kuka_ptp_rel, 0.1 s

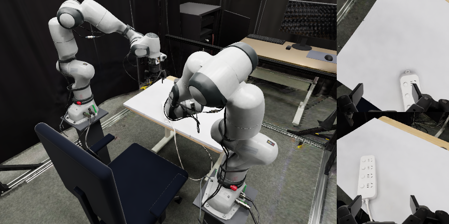R joints -4 -22 77 -161 28 187 12, 271 -100 182, 53 37 -76, 59 -81 1, 90. L joints 12 -5 -58 -137 4 136 -83, 367 191 174, 12 6 -99, 57 -82 2, 90. Camera -623 -627 910, 64 46 -61, 58 -81 0

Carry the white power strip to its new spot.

R: PTP_REL {A1 -7.38, A2 -0.43, A3 7.61, A4 1.36, A5 -1.72, A6 1.51, A7 1.73}
L: PTP_REL {A1 -1.37, A2 3.41, A3 0.89, A4 1.23, A5 3.58, A6 0.17, A7 -3.99}
